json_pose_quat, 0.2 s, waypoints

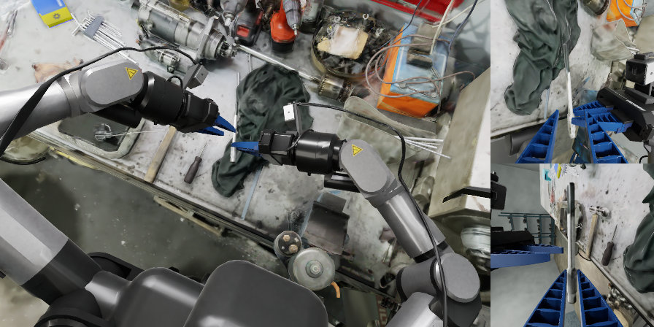R 383 134 188, -14 91 -39, 13 -37 -92, 13. L 399 173 209, 24 -64 -73, 24 -69 68, 34. Camera 141 10 996, 25 11 -96, 40 -92 0
{"right": {"position": [0.383, 0.134, 0.188], "rotation": [0.552, -0.828, -0.094, 0.022], "gripper": 0.013}, "left": {"position": [0.399, 0.173, 0.209], "rotation": [0.360, 0.917, 0.160, 0.067], "gripper": 0.034}}

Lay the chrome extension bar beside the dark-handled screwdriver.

{"right": {"gripper": 0.000}, "left": {"position": [0.401, 0.170, 0.205], "rotation": [0.361, 0.916, 0.161, 0.066]}}
